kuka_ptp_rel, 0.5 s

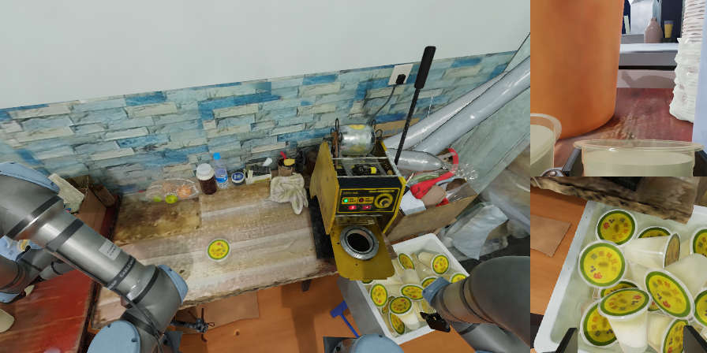R joints -147 -101 -146 -23 118 -90, 179 -585 85, 40 25 -88, 54 -84 0, 88. L joints -22 -131 -111 -128 -132 172, 191 910 100, -35 93 -14, 93 35 0, 88. Camera -67 -60 988, 67 4 -74, 4 -100 -2

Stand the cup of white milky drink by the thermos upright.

R: GRIP(87.5)
L: PTP_REL {A1 0.02, A2 0.10, A3 -0.21, A4 0.09, A5 0.14, A6 0.08}
L: GRIP(41.4)
